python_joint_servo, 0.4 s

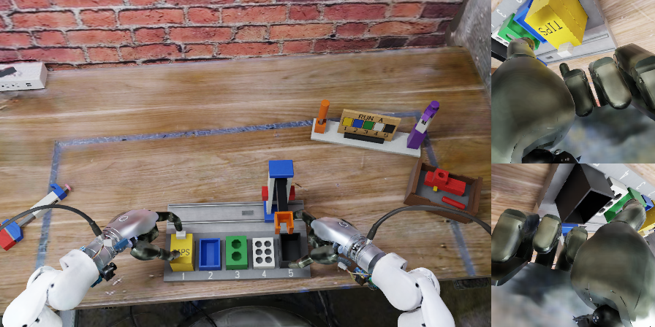R joints -85 -21 6 -127 -33 2 38, 404 -113 88, 3 71 -70, -100 6 1, 94, tips -14 -109 247, -12 -221 248, 12 -136 156, 36 -137 149, 50 -146 133. L joints 82 62 -1 -124 8 2 -20, 422 157 116, -11 -56 -82, 99 -5 -10, 49, tips -45 142 231, -44 204 228, -16 150 130, 6 152 125, 21 164 111. Camera 27 31 1134, 50 -4 -87, -8 -100 0
right.servo_j([-1.477, -0.361, 0.101, -2.209, -0.584, 0.042, 0.670])
right.gripper.move(0.094)
right.move_thumb(-0.014, -0.109, 0.247)
right.move_index(-0.012, -0.221, 0.248)
right.move_middle(0.012, -0.136, 0.156)
right.move_ring(0.036, -0.137, 0.149)
right.move_little(0.050, -0.146, 0.133)
left.servo_j([1.429, 1.081, -0.017, -2.156, 0.139, 0.035, -0.341])
left.gripper.move(0.049)
left.move_thumb(-0.045, 0.142, 0.231)
left.move_index(-0.044, 0.204, 0.228)
left.move_middle(-0.016, 0.150, 0.130)
left.move_ring(0.006, 0.152, 0.125)
left.move_little(0.021, 0.164, 0.111)

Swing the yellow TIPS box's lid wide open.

right.gripper.move(0.096)
right.move_index(-0.012, -0.220, 0.248)
left.servo_j([1.100, 1.018, 0.182, -1.849, -0.046, -0.033, -0.558])
left.gripper.move(0.043)
left.move_thumb(-0.044, 0.144, 0.230)
left.move_index(-0.043, 0.201, 0.228)
